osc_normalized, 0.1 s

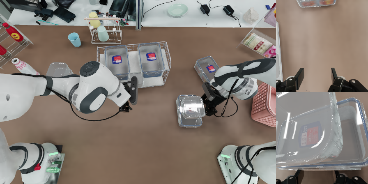R 261 -368 36, -35 47 -81, 92 2 -39, 62. L 261 47 170, -2 -34 -94, -100 4 0, 59. Camera 1 4 909, 40 1 -91, 1 -100 0

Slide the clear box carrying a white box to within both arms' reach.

[-0.004, 0.102, 0.000, 0.000, 0.000, 0.000, -0.39, 0.000, 0.000, 0.000, 0.000, 0.000, 0.000, -0.34]
